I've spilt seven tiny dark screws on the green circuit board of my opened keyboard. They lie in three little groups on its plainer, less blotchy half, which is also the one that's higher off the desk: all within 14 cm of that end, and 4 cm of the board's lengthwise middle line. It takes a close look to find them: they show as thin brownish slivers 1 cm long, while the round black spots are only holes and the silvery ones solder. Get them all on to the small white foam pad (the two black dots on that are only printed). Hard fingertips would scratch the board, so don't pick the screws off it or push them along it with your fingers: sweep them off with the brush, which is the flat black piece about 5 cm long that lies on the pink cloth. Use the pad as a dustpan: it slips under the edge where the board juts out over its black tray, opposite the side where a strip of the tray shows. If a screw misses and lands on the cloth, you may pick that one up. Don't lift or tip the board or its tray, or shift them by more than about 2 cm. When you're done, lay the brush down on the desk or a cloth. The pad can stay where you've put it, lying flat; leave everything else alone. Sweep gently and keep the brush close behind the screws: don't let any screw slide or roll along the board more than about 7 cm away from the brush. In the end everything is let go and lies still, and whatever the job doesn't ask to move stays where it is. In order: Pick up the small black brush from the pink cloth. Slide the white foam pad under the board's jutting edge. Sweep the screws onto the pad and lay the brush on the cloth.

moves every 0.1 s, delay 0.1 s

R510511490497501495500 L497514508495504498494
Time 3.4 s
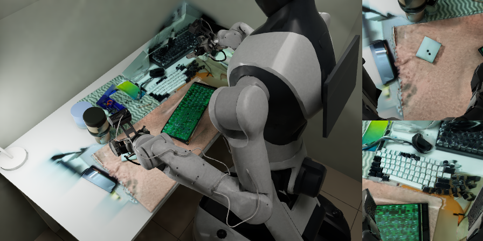C549 R512724552426557537545502589120e623720496 L451721422451557566579498561120e551708355

R521522479494503490500 L495529516491509496495
R531532467491504485495 L492541525487513495490
R535537461489504482495 L491547529485515494492
R537539459489504481494 L491549532484516493488
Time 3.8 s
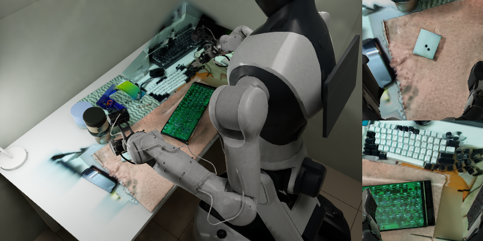C549 R524736541442574533551502586116e626720493 L449736430466571561588502547110e538710356

R537539459489504481500e514497493 L490549531484516494492
R537539459488504482500e515496497 L489549531484516494488
R538538460489503482500 L489549530484516493492e443494524
R531531469492503485500 L491538524487512495492e452492520
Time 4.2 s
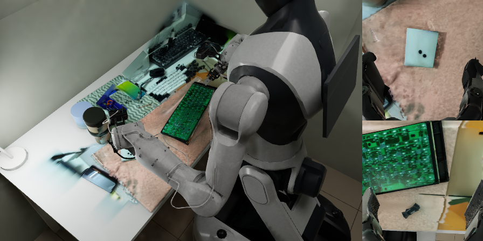C549 R537751524463590521558505581114e632716498 L446757443486586549597501526096e518710363

R531526482497500485500e514460591 L492528517490509497495
R517514493500499491500 L496515509495505498500
R503503499 L498504503
hold
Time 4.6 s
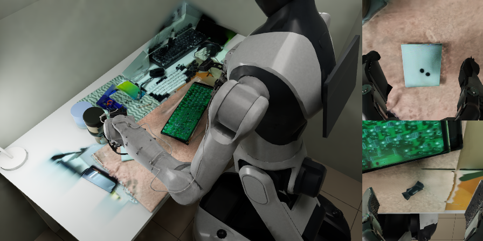C549 R544757520475595519559500581114e637707520 L444763447492590542598500518092e508708368

hold
hold
hold
R503505494499490500486 L500505500500500500494
R506510488499481500486 L499510500500499500494
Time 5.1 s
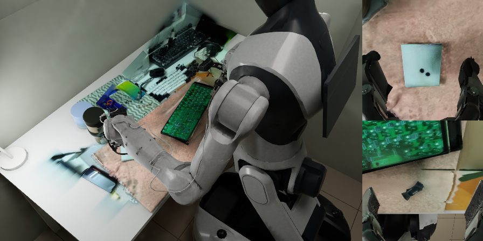C549 R544758519474595517554500584109e638705521 L444764447492590542598500518090e508708368

R509513486500479500480 L500514501500499500489
R509513485500478500488 L501515501500499500492e497498498
R509513483500477500482e510483515 L501513501500500500494e496497497
R509514484500478499488e507482517 L500511498
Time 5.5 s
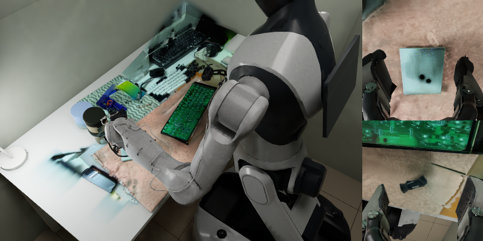C549 R547763512469595507525501597086e643701523 L444769447491590542598500519080e508708368

R509517486501479499482 L499508500
R507520488501480500488 L500507500
R505522492500489500490 L500507500
R504522498 L501507501
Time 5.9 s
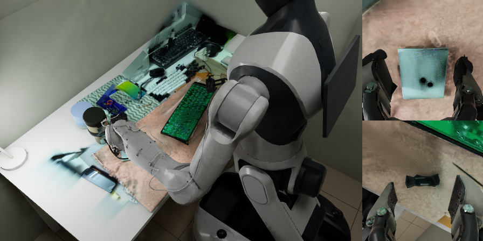C549 R550770508469595500500500600068e644697526 L443772447491590542598501519079e507708368

R501513499500500500474 L501504501500499500473
R500504498500500500476 L501502501500500500473
R499500498500499500484 L500501500500500500482
R500500500500500500493 L500501500500500500493
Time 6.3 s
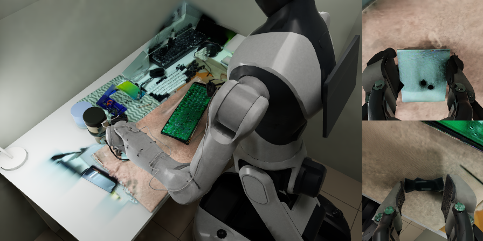C549 R551773508469595500499500600049e644698526 L443773447491590542598501519059e507708368

R500500500500500500493 L500500500500500500493
R499500500500500500493 L500500501500500500493
R499489500 L500486501
R500478500 L501471501
R492469499502499506490 L511466515503508500490
R487468498503498511490 L523471527505515500490
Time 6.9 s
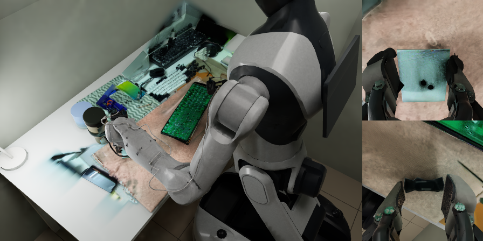C549 R550767507467594501499499600049e645696527 L445765449494590543599499516059e506708368

R484476495504498515490 L531480536506519500504
R484484495505498516490 L533486538506520500500e485493502
R485489493504497516490 L536489540506520500490e482491503
R485490492504497516490 L534490536505521501490
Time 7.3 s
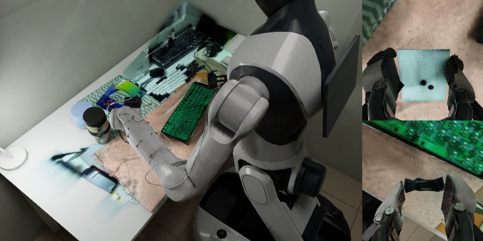C549 R542758506446584505497492600049e649693527 L459759464507586550599499489059e503706371

R486491493505497515490 L535489538506521499504
R486491492504497515490 L534489539507520499500
R487493493504497514490 L526491531505515499490e483491512
R489495495504498512490 L520494522503511500490e480488506
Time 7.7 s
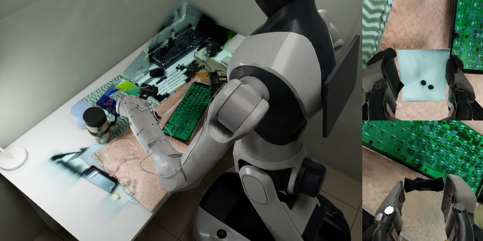C549 R535754504428569508496484599049e652692526 L473754479522581554593499462059e499705376

R495498496501499506490 L507498508501506501504
R500500498 L502500502
L498501499
L499500499500500500490
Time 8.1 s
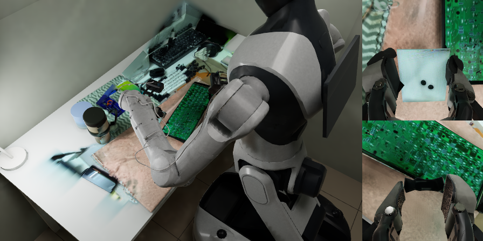C549 R534754503424565508496483598049e653692525 L474754481525581554591501458059e495703377

hold
L500500500500500500504
hold
hold
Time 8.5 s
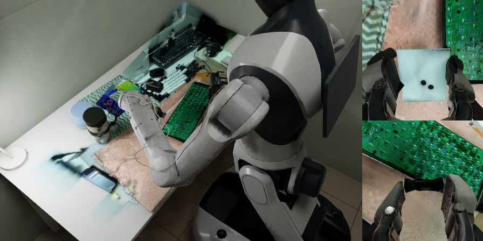C549 R534754503424565508496482598049e653692525 L474754481525581554591501458059e495703379

L496510511493500503500
L493520523487500506490
L494531527488501506490
L494540521491500505504e491492537
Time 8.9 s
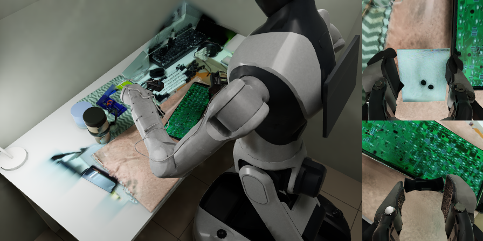C549 R534753503424565508496482598049e653691525 L472761487519588543590501457059e493702387

L498537510494500502500e491491520
L498528502497500501500
L499514500499500500514
L501506499500500500514
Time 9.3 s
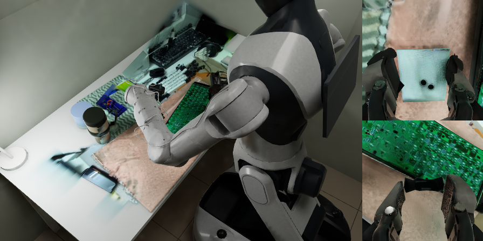C549 R534753503424565508496483598049e653691525 L471773489517591538591501458061e491700394

L498490501500502500500e489490498
L495479501500503500493e484486497
L477483502500508502460
L468494504500514501460
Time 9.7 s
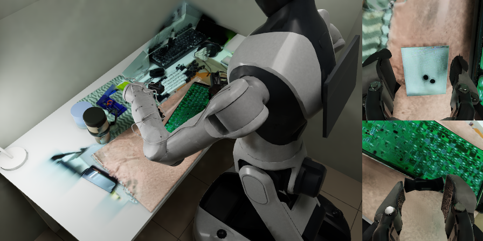C549 R534753503424565508496483598049e653691525 L469768490520590538587501452054e487695396

L469508503499511500460
L476515503499507501463
L494514494498504502474
L510507489498502502492
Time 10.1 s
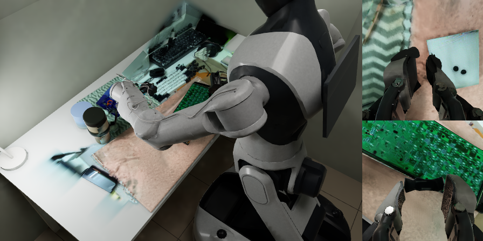C549 R534753503424565508496483598049e653691525 L461772491524590535581501442000e481687402

L521502490e492496479
L524502489e491494480
L519501488
L520500490
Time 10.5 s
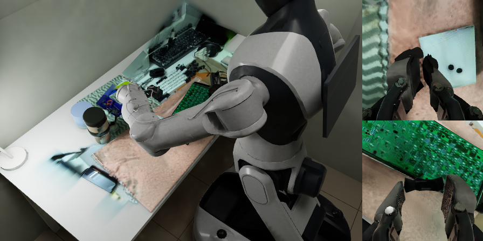C549 R534753503424565508496483598049e653691525 L469772487524591535581501441000e479686397

L513500494
L506501497
L502501499
L502501499
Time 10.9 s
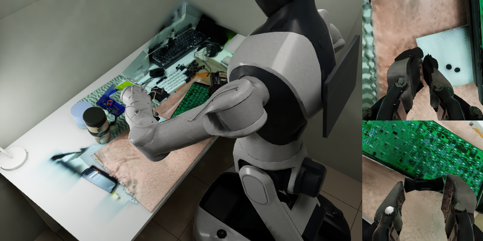C549 R534753503424565508496483598049e653691525 L471772486524591535581501441000e478686393

L502501499
L502501500
L502501500
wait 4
R495497498501500505490 L500484501
R491494497503499509490 L498468502500499499500
R491495495503499510490 L510457505503494494514
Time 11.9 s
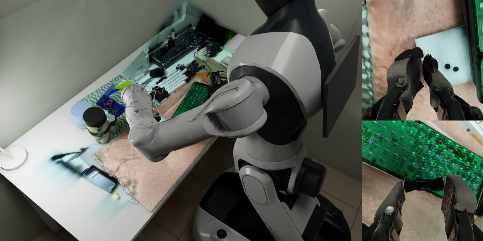C549 R532751503420559509496480598049e653692524 L473768485526591534581499441000e478685391

R491495495503499511490 L524457505505489490507
R491495495502499511490 L537465502506487487507
R491495495502499510490 L541472501506486485500
R490494496503499511490 L543475500505486485508
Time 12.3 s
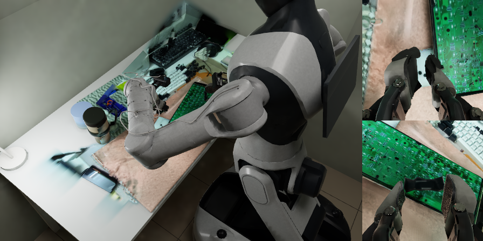C549 R527748501411545510498475597049e653694521 L487753487535582546589486457008e477684382

R490494495503498511490 L543475500505486485507
R491495496503499511490 L544474501505486485509
R490494496503499511490 L543474501506486484506
R489494496503499511490 L542475509506487485508
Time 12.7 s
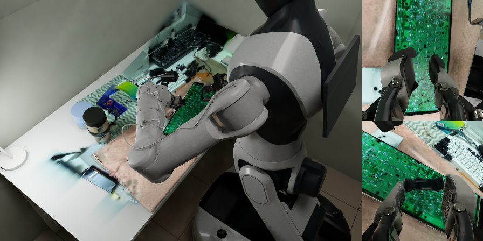C549 R523745499405529509500471596049e652697518 L505743488541569559591468474018e481688374

R489494496503499511490 L540479515504487487505
R491495497503499509490 L526486523503493493500
R492496497502499507504 L513494526502499498500
R495498499501500504500 L500499517e504509515
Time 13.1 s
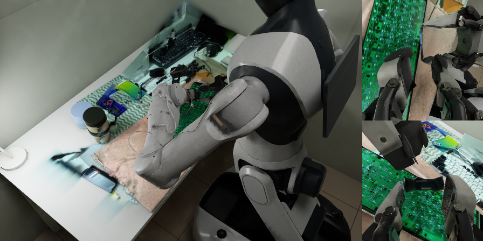C549 R519742498401515508503467594049e651700516 L517737496543561566589458482022e484692374

R498500500500500502490 L497500506e504505505
L495500501
L496500501
L496500501
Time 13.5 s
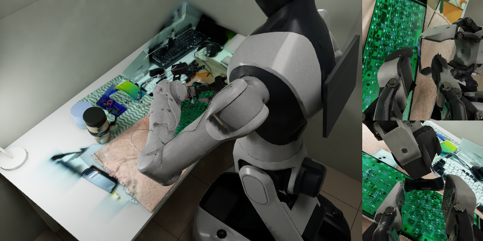C549 R519742498401513508503467594049e650701515 L517737497543561566589458481022e485694376

L496500501
L497500501
hold
hold
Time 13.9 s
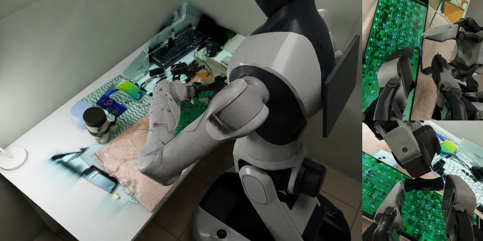C549 R519742498401513508503467594049e650701515 L516737497542562566589459482022e485694377

hold
L502505503499500501500
L505511506498500501500
L507512505498500500494
L506511503499500500494
L504507501500500500488
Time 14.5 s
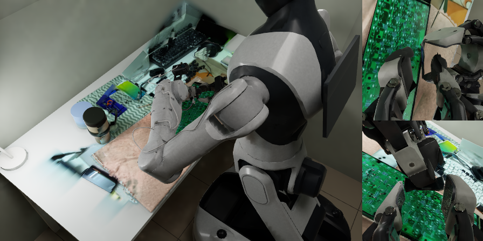C549 R519742498401513508503467594049e650701515 L518741500541563566590460483018e486695379

L504504500500500500490
L502502500500500500492
L502501500500500499494
L501500500500500499495
